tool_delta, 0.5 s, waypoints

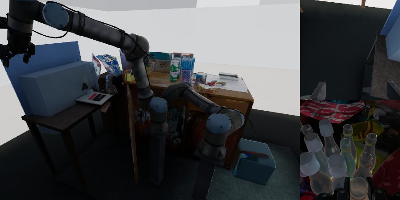R 86 915 1451, -15 65 75, 98 0 19, 28. L -623 156 680, -51 86 7, 18 3 98, 88. Camera 1201, 0 45 89, 100 0 0

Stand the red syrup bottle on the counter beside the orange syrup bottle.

R602479365516510489472 L500500500500500500500
